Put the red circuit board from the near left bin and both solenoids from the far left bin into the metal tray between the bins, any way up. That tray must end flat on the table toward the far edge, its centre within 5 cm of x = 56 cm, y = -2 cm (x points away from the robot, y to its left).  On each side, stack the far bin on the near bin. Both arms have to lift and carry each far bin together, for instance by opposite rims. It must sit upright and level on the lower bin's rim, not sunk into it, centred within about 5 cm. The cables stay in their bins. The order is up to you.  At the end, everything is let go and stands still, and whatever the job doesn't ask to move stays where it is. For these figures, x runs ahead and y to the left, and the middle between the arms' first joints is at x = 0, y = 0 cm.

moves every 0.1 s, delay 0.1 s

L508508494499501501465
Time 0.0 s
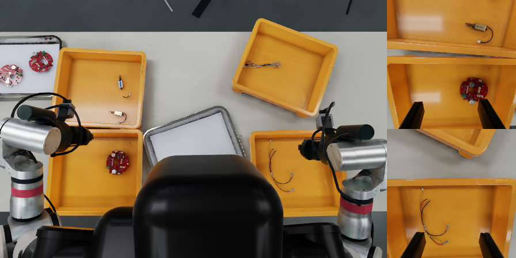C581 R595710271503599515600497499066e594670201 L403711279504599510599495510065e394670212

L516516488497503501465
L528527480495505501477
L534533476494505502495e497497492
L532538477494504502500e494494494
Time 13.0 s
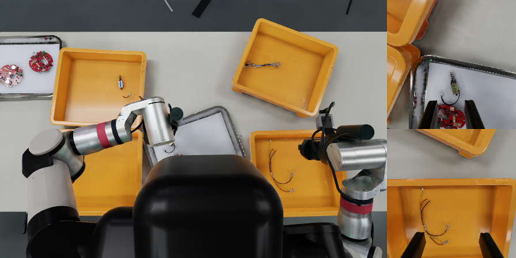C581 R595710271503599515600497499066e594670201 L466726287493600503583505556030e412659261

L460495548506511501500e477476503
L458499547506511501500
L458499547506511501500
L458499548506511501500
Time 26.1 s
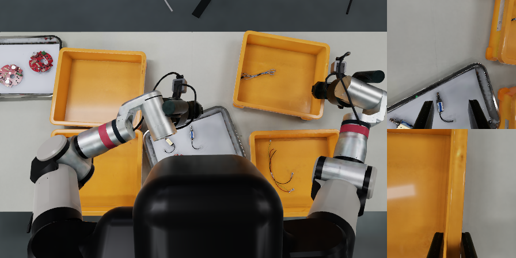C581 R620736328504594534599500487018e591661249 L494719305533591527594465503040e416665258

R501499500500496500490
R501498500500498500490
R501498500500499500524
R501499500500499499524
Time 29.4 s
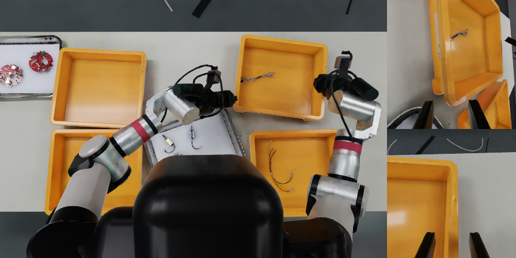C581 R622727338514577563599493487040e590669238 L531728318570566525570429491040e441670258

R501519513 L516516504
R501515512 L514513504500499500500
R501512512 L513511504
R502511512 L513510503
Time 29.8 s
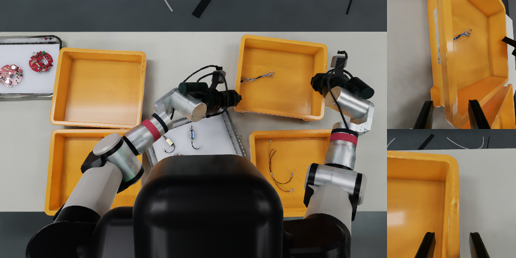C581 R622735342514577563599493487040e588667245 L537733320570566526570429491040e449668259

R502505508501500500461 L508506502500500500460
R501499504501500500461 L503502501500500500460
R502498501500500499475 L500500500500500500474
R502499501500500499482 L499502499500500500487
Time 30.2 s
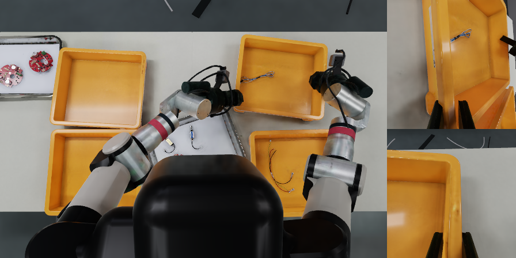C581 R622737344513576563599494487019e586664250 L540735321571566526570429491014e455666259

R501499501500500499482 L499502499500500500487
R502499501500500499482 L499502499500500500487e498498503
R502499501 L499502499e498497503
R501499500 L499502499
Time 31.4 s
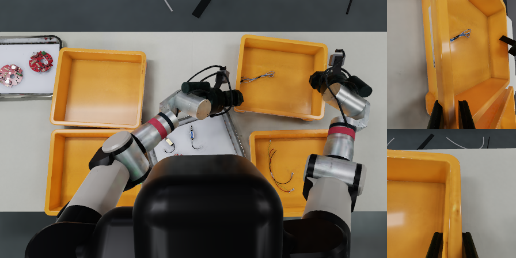C581 R623737344514577563599493487019e587664250 L540735321571566526569429491014e454666260

R501492500502500501490 L498493500
R501484500504500501490 L499485500
R502474501505500501490 L499475501
R502468501505500501490 L500468501
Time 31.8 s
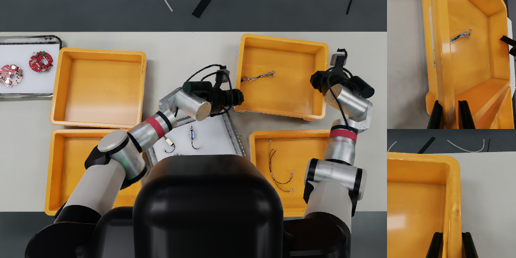C581 R622733344512575565599494487019e588666247 L539731320570566526570429492014e451666261

R503458502503500500490 L500458501
R503451501 L501451501
R505453492 L503454490e479490511
R506460480502499499490 L505461477e481495505
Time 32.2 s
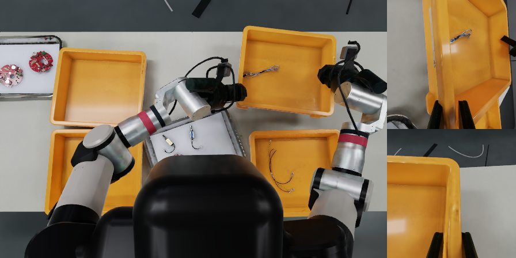C581 R622717344512573567599496488018e592666239 L539715319570566526570429493014e443664264

R507480465 L507479460501500500490
R508493457501498500490 L508493450501498500490
R507503452 L508501443498500500490
R508503452500498500490 L508501443497502500490
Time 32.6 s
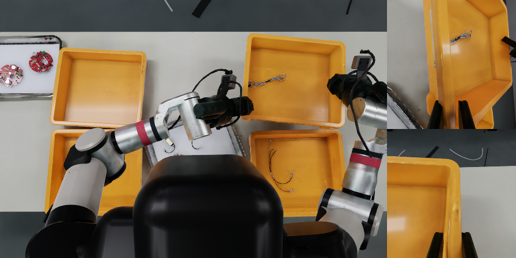C581 R624710330510572568599496490018e597668225 L542708304569567529571430494014e438667261

R508501454 L509501443494505500490
R508501454501499500490 L510501441491508500490
R508500454502498500490 L510500441489509500490
R508500454 L511500440489509500490
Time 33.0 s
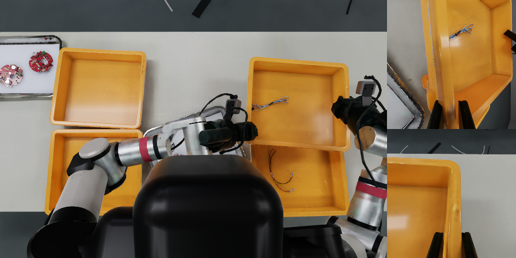C581 R626711311507572569600496494018e598668207 L544709283570570518571430496014e438672256

R507500454501499500490 L511499441489509499490
R506500455501498500490 L510499440489509499490
R506501454 L510498440490509499490
R506501453501499501490 L510498439489510499490
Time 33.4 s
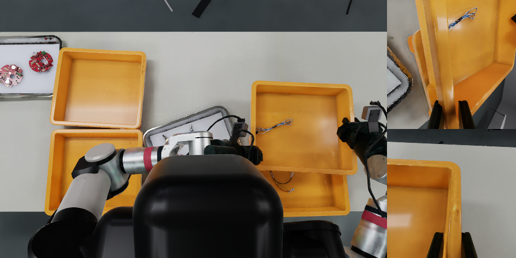C581 R629711292505572569600495497018e595665191 L548711261570571501571430499014e440675252

R506500454501498501490 L511497439489510499490
R505501454 L511497440489509499490
R504501455501499501490 L510496440489509498490
R504501456501498501490 L510496441490509498490
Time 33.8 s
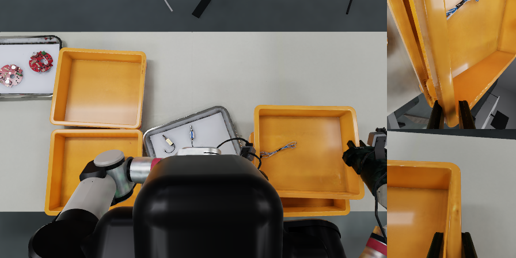C581 R631712274503571570600495501018e591661178 L551712239569570482572430501015e444677248

R503505467 L509499455494506498490
R502509477 L507503468497502498490
R500510489 L504506481e502500499
R500511494 L504506487e501498504
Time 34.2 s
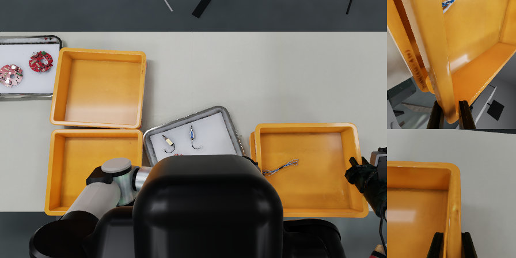C581 R633714262502571570600496502018e587659172 L554714225568568474571430503015e446680243

R499512499 L502508494
R498513500 L501509496
R498508500 L501505497
R498504500 L500501497
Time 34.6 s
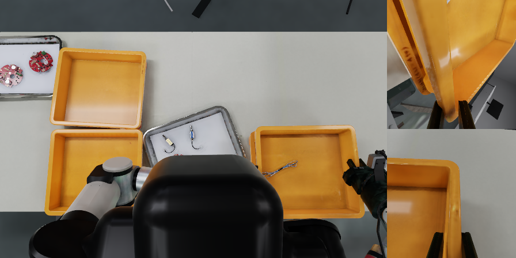C581 R633718261502571570600496502018e586661172 L554717223569568474571429502014e446679244

R498502500 L500499497
R498502500 L500499497
R498501499 L500499497
R498501499 L500499497
L501498498
L501499498
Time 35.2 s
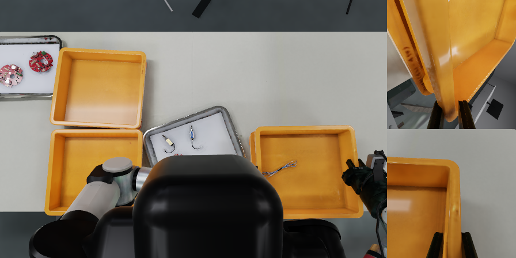C581 R633719261502571570600496502018e585661172 L554718223569568474571429502014e446679244

L501499499
hold
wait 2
R499500501501499500523 L501499500500500500527
R499500501501499500523 L501499500500500500527
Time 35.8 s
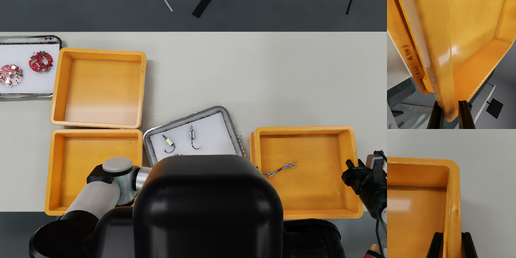C581 R633719260501571571600496502020e585661172 L554718223569567473571429503016e446679244

R500500500500500501519 L500499501501500500522
hold
hold
hold
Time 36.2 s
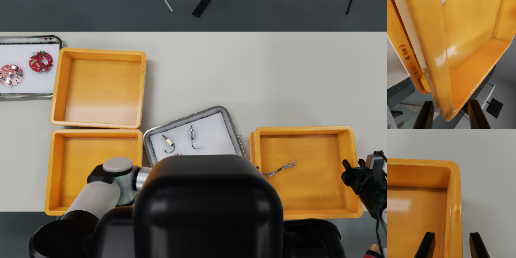C581 R633719260501571571600497502040e585661172 L555717223569567473570429502040e445679244

hold
R500484501 L488489501
R498469502 L477478501
R484470521 L463479521502499504500
R469480540 L454485539505497509500
R457490555 L452493554507496512500
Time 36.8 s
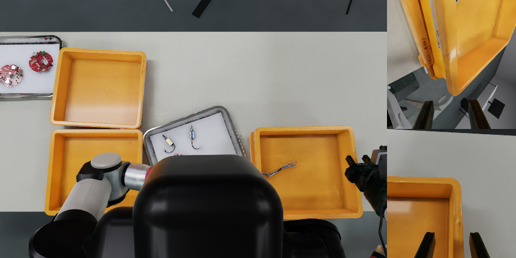C581 R629710266501571570600497501040e587659172 L543711227565571475574433502040e438677248

R456496558 L454496556507496513500
R454498560 L453499559508496514500
R454498560 L454498558507496513500
R451498558 L453498558507496513500e478481514
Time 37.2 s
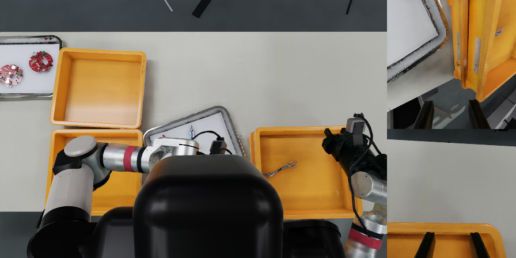C581 R611708288501571570600497501040e588667183 L523710249551585485586448501040e427668258

R449498555 L453499559508496514500e480482511
R442499548500499501500 L450500555507495514500
R438499543498499501500 L447500552507495514500
R432500533491498505500 L442501546506497511500
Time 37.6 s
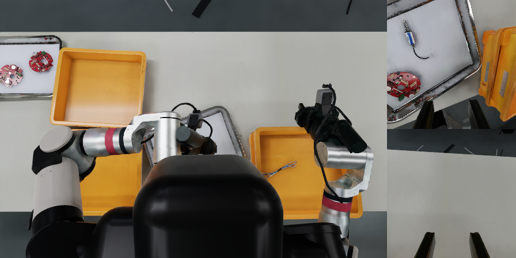C581 R591709308501572569600497501040e584677202 L502710271534594497594466501040e417660263

R428499526486497508500 L439502541505498508500
R427499518484497508500 L434505534504497505500e455487482
R426500511484497508500 L432506528504498503500e454488475
R426500506484497508500 L430507521503498503500
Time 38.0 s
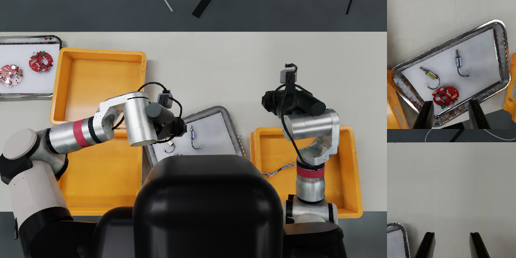C581 R562709316492585553600507503040e575681224 L476710287524597505597476501040e402652260

R426501503484497508500 L429507519503498503500
R425503502484498508500e477490543 L428507519503498503500
R425504500484498508500e478487541 L427508520503498504500
R430506499488497508500 L428508520503498504500e476482473
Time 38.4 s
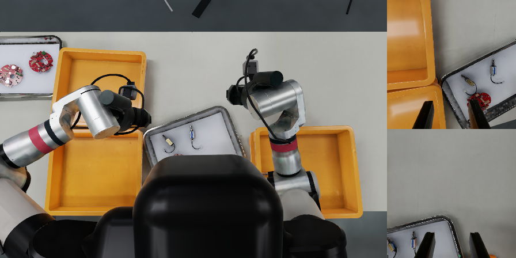C581 R532711317481593531598520502040e564679241 L448713295520598510598480501040e386643248

R430508498492499511500 L428507519503498503500e480485475
R431511497497501513500 L428507518503498503500
R433512497501502514500e486503497 L427507519503498504500
R435515494501502515500e492503494 L428507519503498503500
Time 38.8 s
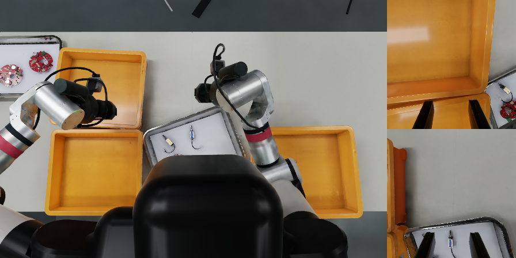C581 R508714316468592522595533500040e553678247 L423715302516598514599484500040e378636240

R440518492501501514500 L428507519503497503500
R437518492501502515500 L428508520503497503500
R436518492501502515500 L430509522503498503500e505513503
R463512493500501508500e497500500 L459506514502498501500e505513503
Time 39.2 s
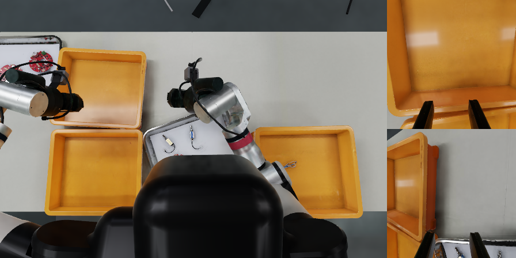C581 R478720314447581526583555499040e546679243 L390718311510598519599490501040e377634237

R464511493500501508500e500498504 L467509519508500502500
R478508500501501505500e502498506 L479508514507502502500e503508500
R487504496e503498505 L488505503e501503499
R475506499501501506500 L478508515508502503500
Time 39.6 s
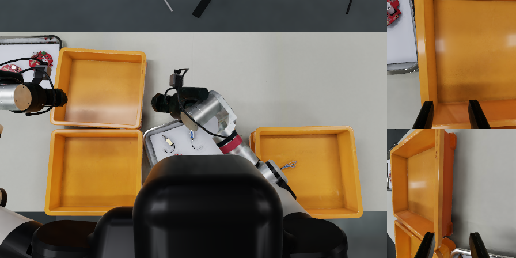C581 R466724312440575527578563497040e544679243 L377721316507596526600493500040e378638238

R463510497502501509500 L467514525514503505500
R474506493500500505500e495497505 L479511514509500503500e505511501
R481505497500501504500e501495509 L485510514508501503500
R489503500 L488506510506502502500
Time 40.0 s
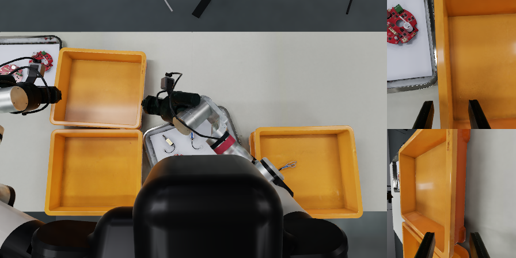C581 R456727311434569529572570496040e541678244 L368724323503592539600498496040e380642239

R494502497 L496504503
hold
hold
hold
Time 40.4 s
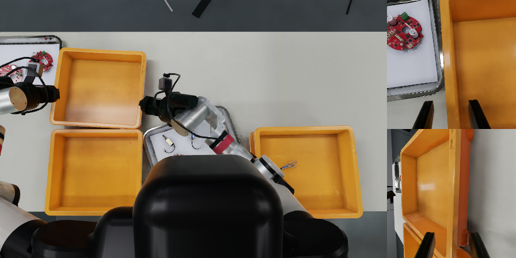C581 R454727311433568529571571496040e541678246 L366725325503591542600499495040e381644239

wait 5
Le505513496
Le507520495
hold
L498500499
L498502497
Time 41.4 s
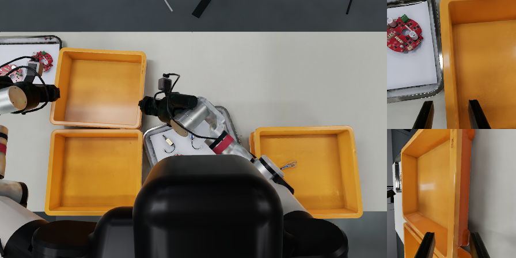C581 R454727311433568529571571496040e541678246 L367725326503590543600499495040e383648238

L499502498
L500502497
hold
hold
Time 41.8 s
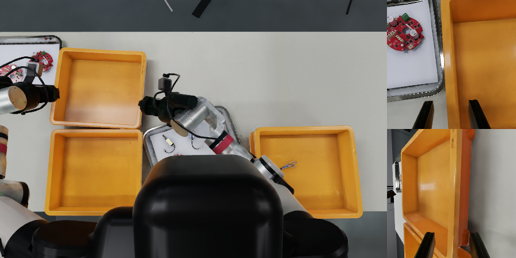C581 R454727311433568529571571496040e541678246 L366725325503590543600499495040e383649238

hold
R493508503 L501510504
R493508503e497494510 L501510505e507506508
R490512503 L502514508
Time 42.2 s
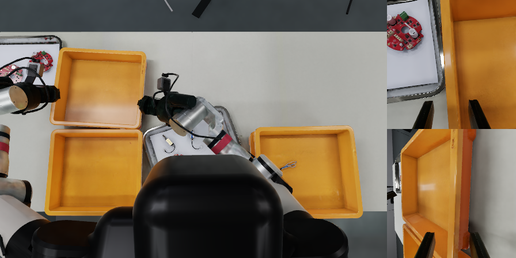C581 R452728311433568530570571497040e540677247 L366727325503591542600499495040e384650239

R496509505e498492513 L499508507e508504509
R493510503 L501512506
R492512506 L500513508
R494510502e494491511 L502510505e509504510
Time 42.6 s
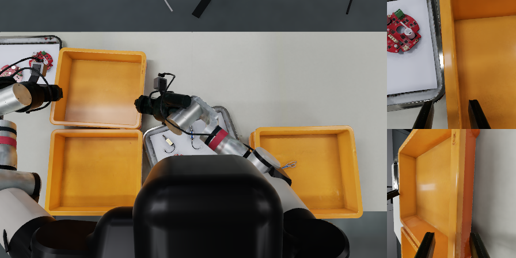C581 R449732313433568530570571497040e538674251 L366732328503591542600500494040e388652244

R493507502e495490513 L502508506
R500507504e498492510 L500505505e506502507
R497508504 L502508505
R498506503500500499460 L500504505500499500460
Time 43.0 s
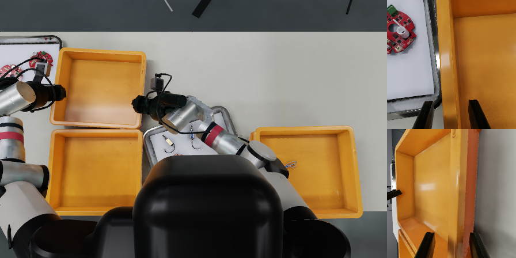C581 R446735314433568529570571497040e535670255 L366736329503591542600500494040e392653248

R499503500499500499460 L501502503500499500460
R500501500500500500474 L500499502501500500474
R502502500500500500487 L499500500501500500484
R502502500500500500487 L499500500500500500484
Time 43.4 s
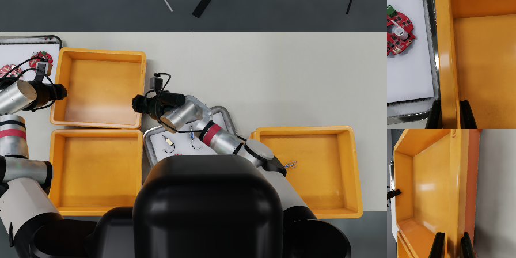C581 R445735315433568529570571497014e533669255 L367737330503591542600499495018e393653250

R502502499499500500487 L500500500500500500484
R502502499
R501502500
R501502500
